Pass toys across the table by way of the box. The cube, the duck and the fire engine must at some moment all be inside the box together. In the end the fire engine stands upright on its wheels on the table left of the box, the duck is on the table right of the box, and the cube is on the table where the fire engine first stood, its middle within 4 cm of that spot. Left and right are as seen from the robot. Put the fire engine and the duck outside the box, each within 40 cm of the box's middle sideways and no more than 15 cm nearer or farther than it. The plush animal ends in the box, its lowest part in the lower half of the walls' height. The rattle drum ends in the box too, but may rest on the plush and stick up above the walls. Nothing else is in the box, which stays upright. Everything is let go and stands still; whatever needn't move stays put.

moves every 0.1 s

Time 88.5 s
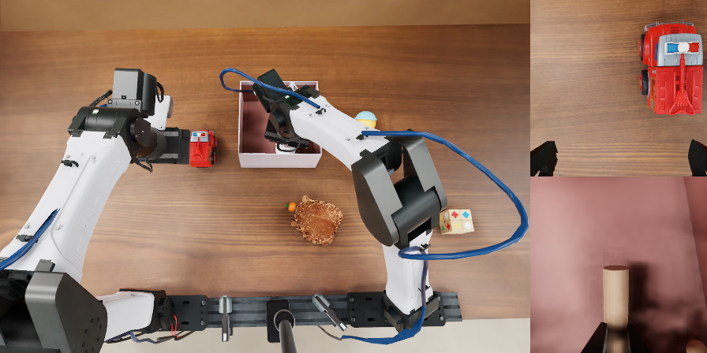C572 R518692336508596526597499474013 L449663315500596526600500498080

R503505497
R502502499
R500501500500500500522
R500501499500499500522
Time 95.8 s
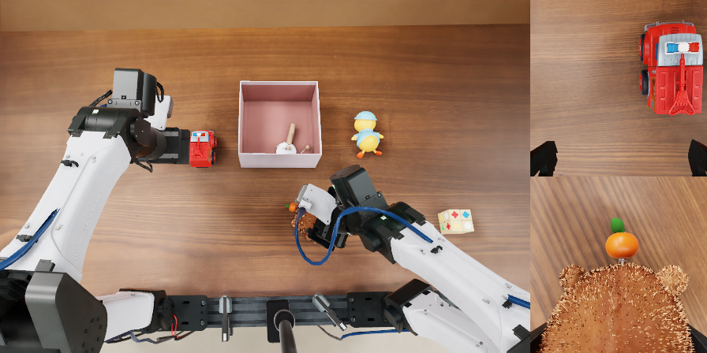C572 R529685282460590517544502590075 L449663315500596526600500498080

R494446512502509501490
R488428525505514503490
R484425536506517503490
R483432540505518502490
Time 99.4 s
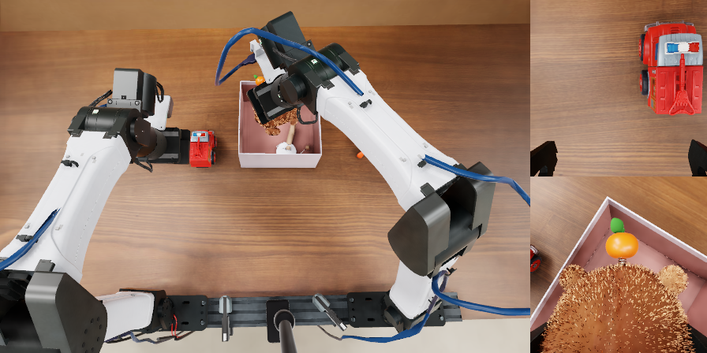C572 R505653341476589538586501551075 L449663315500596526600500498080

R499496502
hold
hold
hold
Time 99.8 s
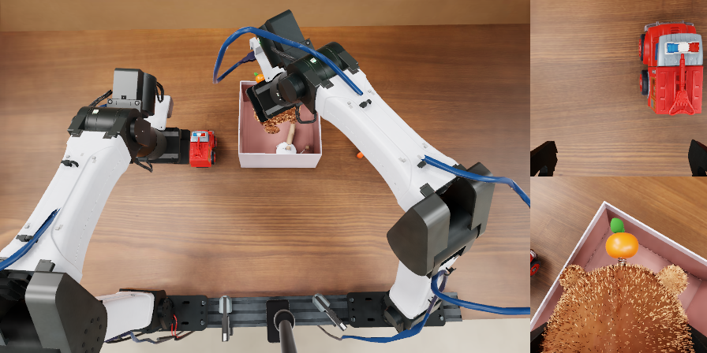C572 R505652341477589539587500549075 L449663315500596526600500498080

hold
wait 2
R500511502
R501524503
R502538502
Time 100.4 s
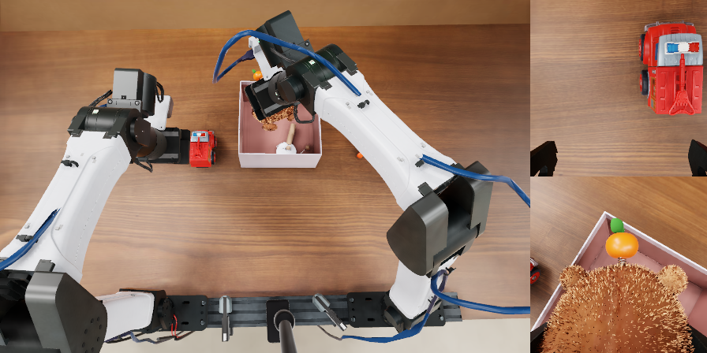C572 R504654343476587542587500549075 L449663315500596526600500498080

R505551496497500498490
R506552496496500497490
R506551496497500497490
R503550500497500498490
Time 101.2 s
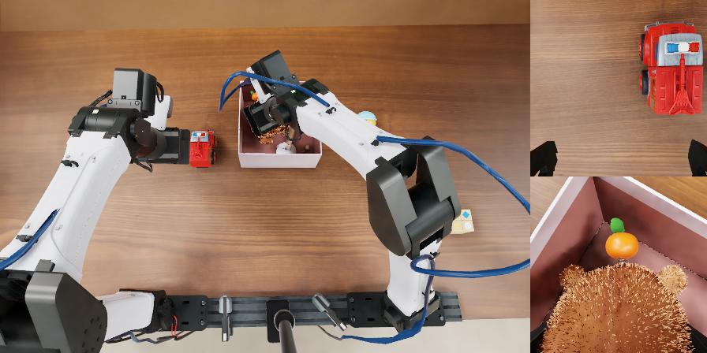C572 R502679346477588541587500549075 L449663315500596526600500498080

R504519497
R505511496
R505510496
R505510496
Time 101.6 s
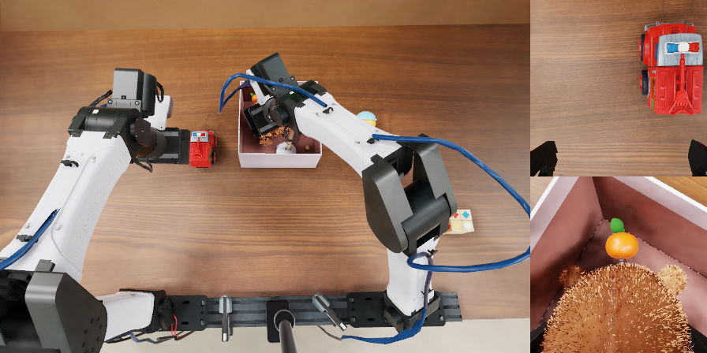C572 R502681346477589540587500549075 L449663315500596526600500498080

R505510496
R505508496
R503505498
R502503499500500500519
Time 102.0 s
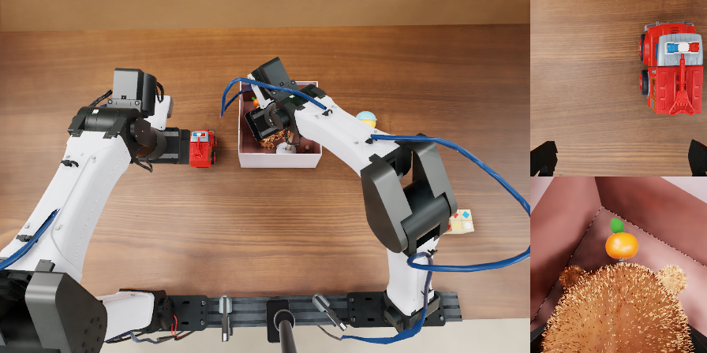C572 R503683345478589539587500549075 L449663315500596526600500498080

R501501500500500500519
R500500500500499500516
R500499500
R498486504
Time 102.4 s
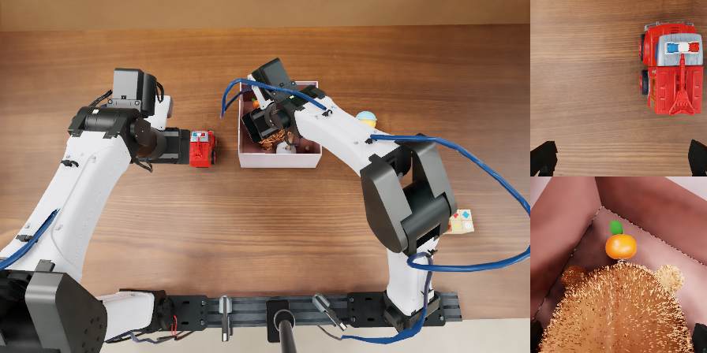C572 R503684345478590539587500549092 L449663315500596526600500498080

R495472508
R493450510
R492433512504499502500
R497428505504499502500
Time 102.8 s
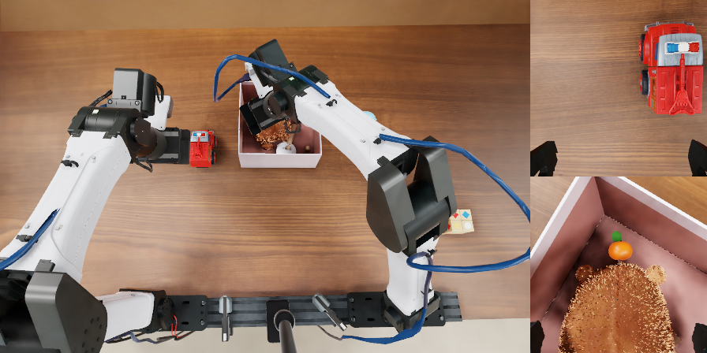C572 R503673345480592535587500549092 L449663315500596526600500498080

R499424501505499503500
R503432494506499504500
R506438489508499505500
R507453488507499504500
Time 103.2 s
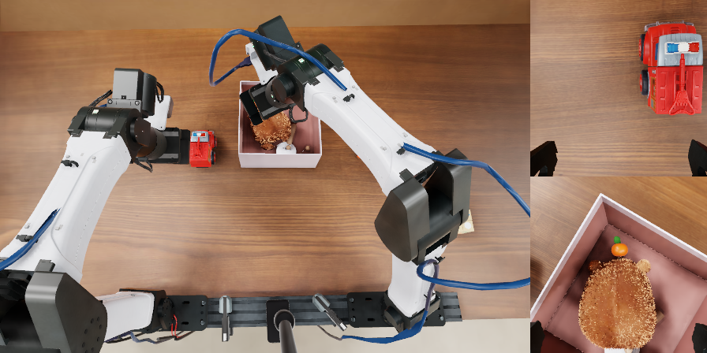C572 R504657343479590537587500549092 L449663315500596526600500498080

R508469487504500503500
R508486487
R508492487
R508490487
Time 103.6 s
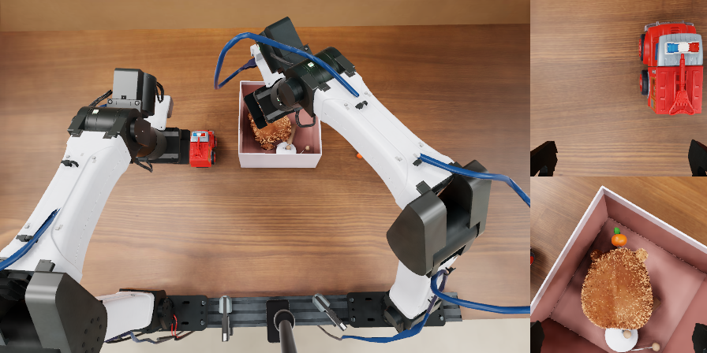C572 R506656340479590537587500549092 L449663315500596526600500498080

R507484489503499502500
R504481493504499502500
R504482494504499502500
R504485493503499502500
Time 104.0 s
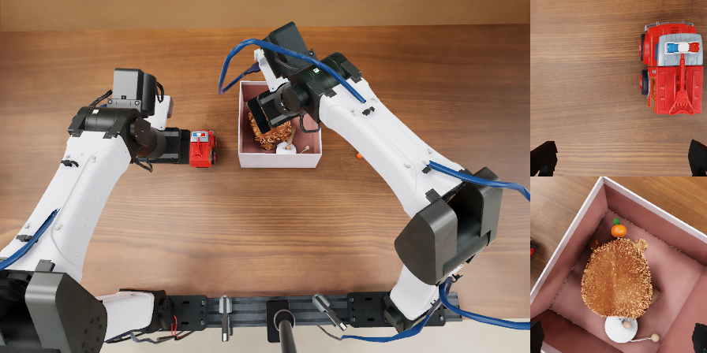C572 R508655337479591537587500549092 L449663315500596526600500498080

R504486493503499502500
R504485494503499502500
R504484493503499502500
R503484495503499502500
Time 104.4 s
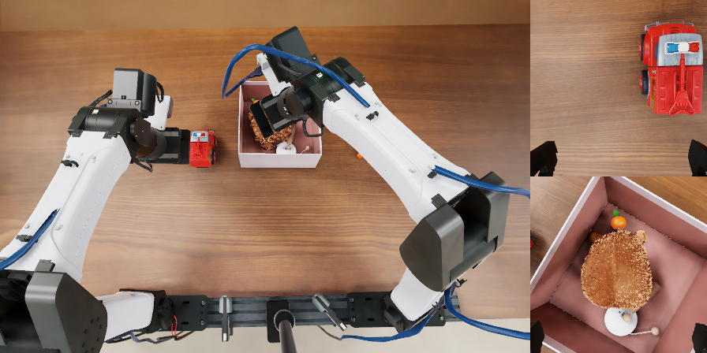C572 R509656335479591537587500549092 L449663315500596526600500498080

R502484497503499502500
R501485498503499502500
R501486498503499502500
R501486498503499502500
R501486499503499502500
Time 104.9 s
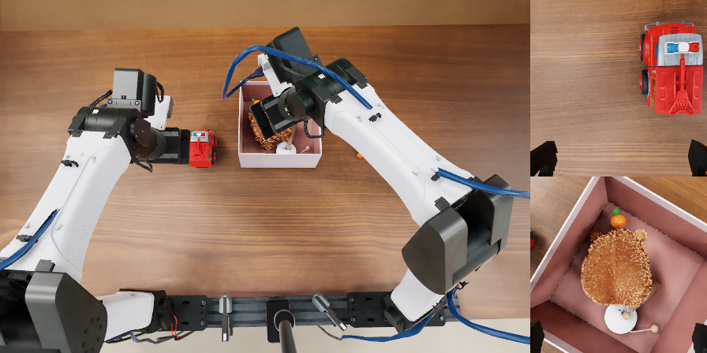C572 R509655334479591537587500549092 L449663315500596526600500498080

R500487500503500502500
R500492500
R500497500
hold
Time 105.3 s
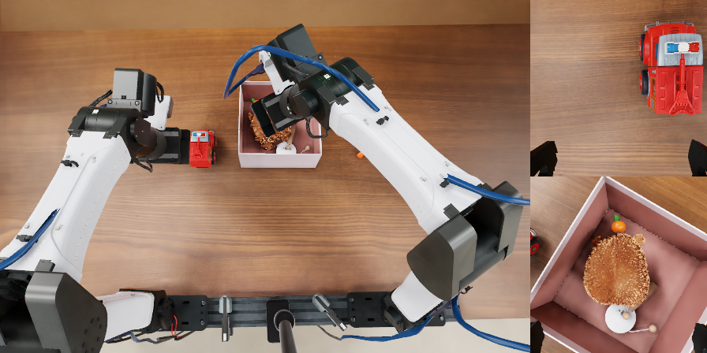C572 R509652334478589539587500550092 L449663315500596526600500498080

hold
hold
hold
hold
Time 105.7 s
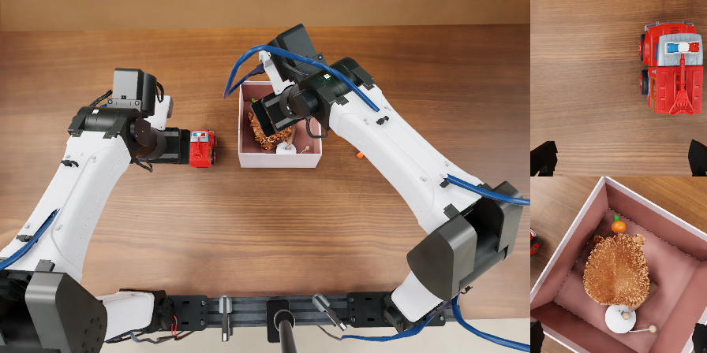C572 R509652334478589539587500550092 L449663315500596526600500498080

hold
hold
hold
hold
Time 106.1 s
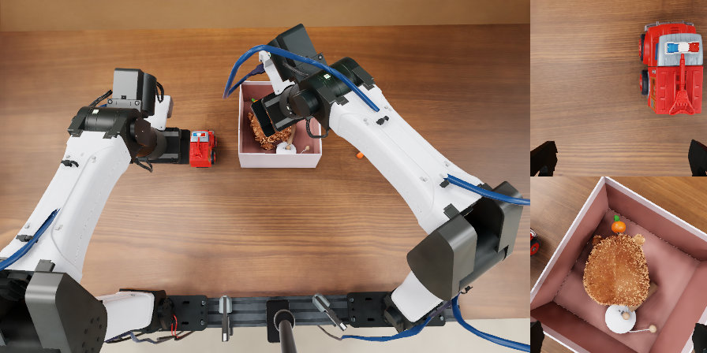C572 R509652334478589539587500550092 L449663315500596526600500498080

hold
hold
hold
hold
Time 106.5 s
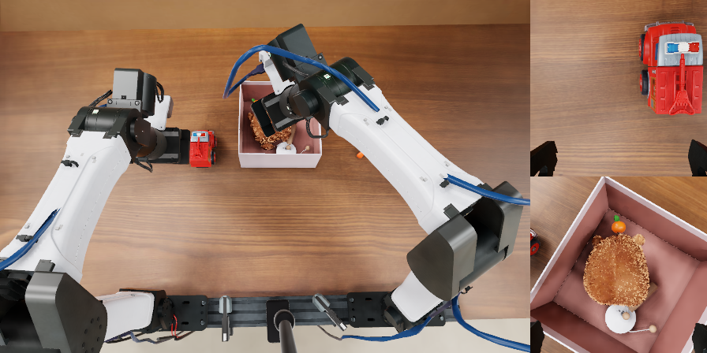C572 R509652334478589539587500550092 L449663315500596526600500498080

done
